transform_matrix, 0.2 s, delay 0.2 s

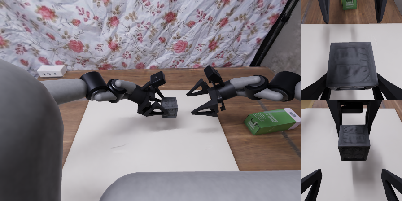R 419 -86 179, -1 87 -49, 100 1 0, 83. L 422 10 156, 0 -84 -55, -100 0 0, 53. Base. Camera 62 61 557, 70 0 -72, -1 -100 0
right matrix: -0.009 1.000 -0.008 0.419 0.491 0.012 0.871 -0.086 0.871 0.004 -0.491 0.179; gripper: 0.083
left matrix: -0.006 -1.000 -0.001 0.422 -0.550 0.004 -0.835 0.010 0.835 -0.005 -0.550 0.156; gripper: 0.053
base: 0.000 0.000 0.000

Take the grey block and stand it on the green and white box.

right matrix: 0.002 1.000 -0.009 0.424 0.502 0.007 0.865 -0.057 0.865 -0.006 -0.502 0.166; gripper: 0.075
left gripper: 0.043
